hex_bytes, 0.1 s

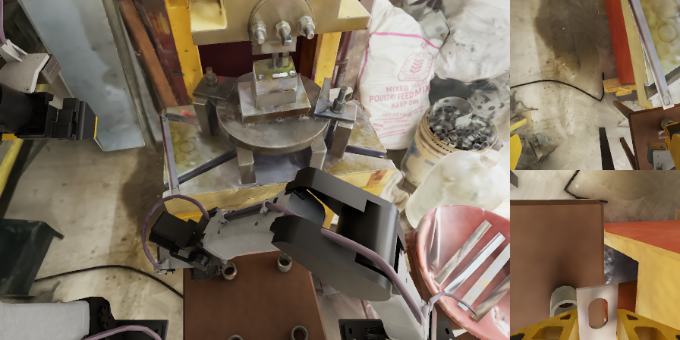R -134 679 240, -19 95 26, -13 -29 95, 21. L -335 349 337, 2 90 44, 100 -2 -2, 94. Camera 1347, -2 81 58, 100 2 0

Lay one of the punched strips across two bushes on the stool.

7F97E4846800800800FFF800800800800800800000
